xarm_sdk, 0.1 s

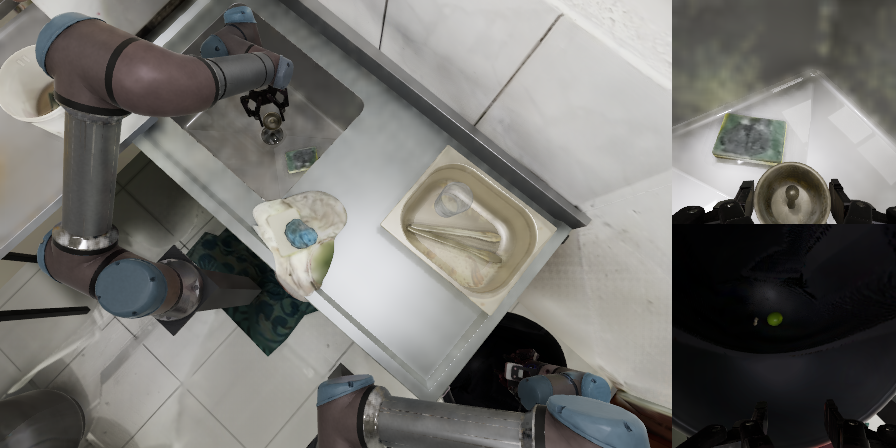R 438 -549 644, -17 24 -96, -98 -4 17, 49. L 530 478 744, -31 -50 -81, -85 52 0, 62. Camera 264 -24 1893, 13 12 -98, 66 -75 0
right.set_servo_cartesian([437.8, -549.0, 644.1, 170.0, 14.1, -90.0])
right.set_gripper_position(476)
left.set_servo_cartesian([530.0, 477.7, 744.1, 179.7, -36.3, -121.4])
left.set_gripper_position(606)

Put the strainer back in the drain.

right.set_servo_cartesian([437.9, -548.9, 644.0, 170.0, 14.0, -90.0])
right.set_gripper_position(474)
left.set_servo_cartesian([523.6, 500.3, 675.7, 180.8, -41.6, -121.5])
left.set_gripper_position(214)
